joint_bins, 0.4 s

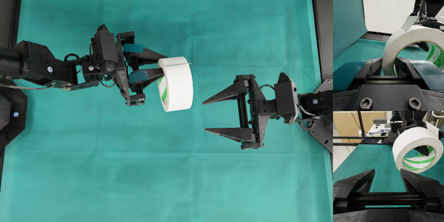R joints 3 -5 67 0 -57 0, -27 -84 170, -7 99 -10, 100 7 -1, 52. L joints 9 5 49 0 -46 -4, 83 7 171, 18 -97 -14, -98 -19 6, 19. Camera -141 15 773, 20 -1 -98, 1 -100 2

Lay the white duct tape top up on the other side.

130 143 120 128 112 127 205 122 134 131 128 105 133 0
